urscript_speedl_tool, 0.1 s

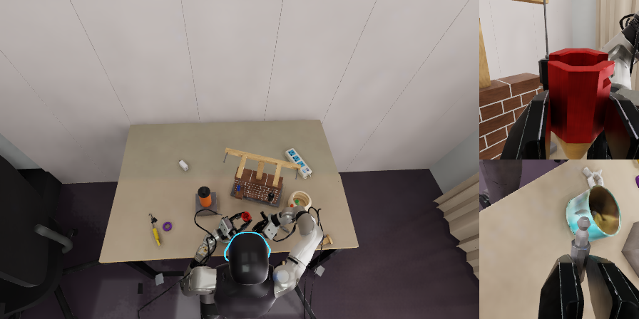R 98 1101 361, -76 62 -18, -60 -56 57, 12. L 56 975 371, 84 -26 48, 51 4 -86, 34. Camera 1189, 2 83 56, 100 -3 0

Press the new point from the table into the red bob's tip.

speedl(in_tool([0.011, 0.025, -0.005, -0.33, 0.11, 0.58]), a=5) # right
rq_move(255) # right
speedl(in_tool([0.000, 0.000, 0.000, 0.00, 0.00, 0.00]), a=5) # left
rq_move(255) # left
